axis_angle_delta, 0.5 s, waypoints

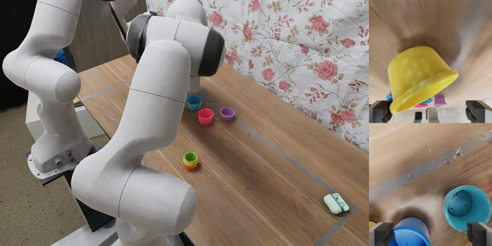R 519 202 75, -1 -2 -100, -46 -89 2, 78. L 544 329 75, -5 -81 -58, 100 -9 4, 77. Camera -117 -556 837, 45 55 -70, 78 -63 0

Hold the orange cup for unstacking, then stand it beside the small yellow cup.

right position: -4.0 -7.3 1.5; rotation: 0.06 -0.03 1.00 13.8
left position: 0.5 -7.6 1.3; rotation: 0.01 0.24 -0.97 9.3; gripper: 7.8
